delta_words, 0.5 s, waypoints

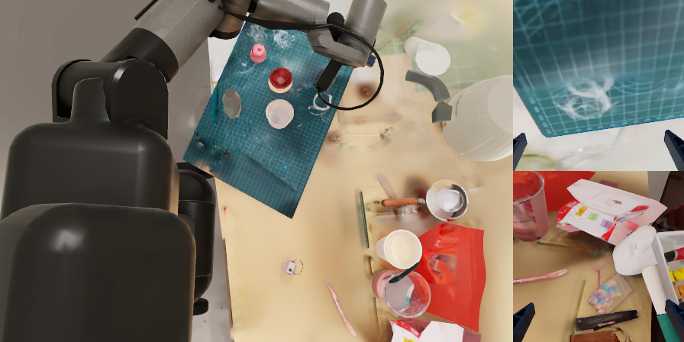R 125 781 -337, 77 60 21, 26 -1 -96, 101. L 225 913 480, 9 94 32, -87 -8 48, 101. Camera 955, 0 99 17, 100 0 0

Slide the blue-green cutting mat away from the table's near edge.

L right 6 down 11 tipaway 0
